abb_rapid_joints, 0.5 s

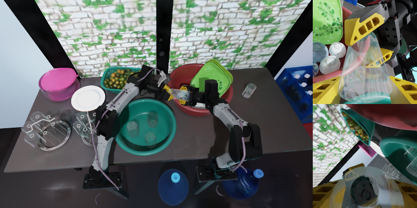R joints 5 84 56 -4 -46 109, 385 -153 233, 52 78 -36, -71 16 -69, 53. L joints -31 128 123 -45 60 20, 382 -91 249, -17 -90 -40, -92 0 40, 55. Camera -197 4 995, 57 -1 -82, -6 -100 -3
T_ROB_R: MoveAbsJ [5.2,83.7,56.1,-4.0,-46.3,108.7], vmax, fine, tool0;
T_ROB_R: g_MoveTo 52.5;
T_ROB_L: MoveAbsJ [-31.3,128.5,123.2,-45.1,59.6,19.9], vmax, fine, tool0;
T_ROB_L: g_MoveTo 54.8;

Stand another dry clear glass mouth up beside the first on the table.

T_ROB_R: MoveAbsJ [3.7,83.4,56.3,-5.1,-46.9,107.6], vmax, fine, tool0;
T_ROB_R: g_MoveTo 12.0;
T_ROB_L: MoveAbsJ [-30.1,128.2,124.1,-47.9,60.2,21.8], vmax, fine, tool0;
T_ROB_L: g_MoveTo 84.3;
